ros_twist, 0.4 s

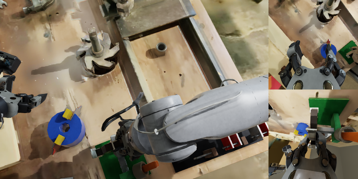R 306 52 139, 13 36 -93, -99 -4 -15, 18. L 501 246 171, 49 -37 -79, -60 -80 0, 82. Camera 223 42 798, 30 -9 -95, -29 -96 0

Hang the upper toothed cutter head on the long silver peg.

right_twist: {linear: {x: -0.019, y: -0.001, z: -0.001}, angular: {x: 0.00, y: 0.00, z: 0.00}}
right_gripper: {position: 0.000}
left_twist: {linear: {x: 0.000, y: 0.000, z: 0.000}, angular: {x: 0.00, y: 0.00, z: 0.00}}
left_gripper: {position: 0.082}
